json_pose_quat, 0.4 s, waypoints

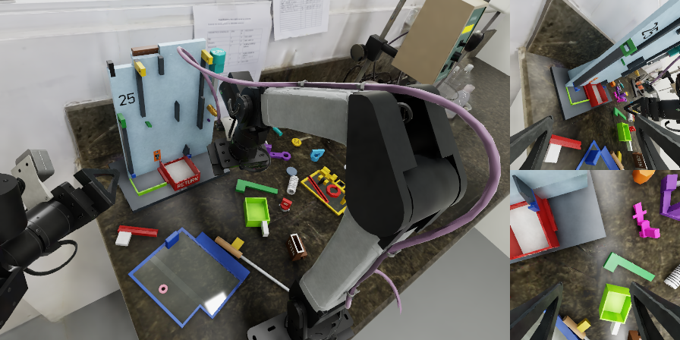R 347 -225 99, 28 -5 -96, -6 -100 3, 73. L 327 53 151, 73 -59 -34, -21 -67 72, 90. Camera -34 6 597, 54 -41 -74, -41 -89 20
{"right": {"position": [0.347, -0.225, 0.099], "rotation": [0.020, 0.990, -0.028, 0.140], "gripper": 0.073}, "left": {"position": [0.327, 0.053, 0.151], "rotation": [0.402, 0.816, 0.075, 0.409], "gripper": 0.090}}

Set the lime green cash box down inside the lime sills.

{"right": {"position": [0.284, -0.243, 0.074], "rotation": [-0.009, 0.996, -0.085, -0.035]}}
